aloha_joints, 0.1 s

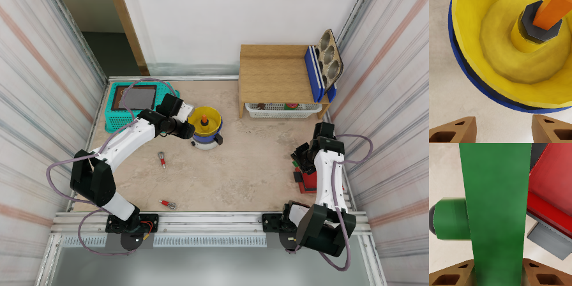R joints -17 63 50 -64 -9 43, 206 -343 121, 26 7 -96, -82 -51 -26, 25. L joints -29 91 73 -42 5 -4, 341 96 148, 39 -32 -86, -47 -88 11, 35. Camera -168 -28 960, 48 1 -88, 0 -100 -1
[-0.512, 1.586, 1.270, -0.725, 0.092, -0.071, 0.38, -0.293, 1.092, 0.870, -1.112, -0.154, 0.744, 0.27]

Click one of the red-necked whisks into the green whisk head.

[-0.486, 1.539, 1.244, -0.887, 0.033, -0.267, 0.39, -0.210, 1.004, 0.812, -0.930, -0.235, 0.665, 0.00]
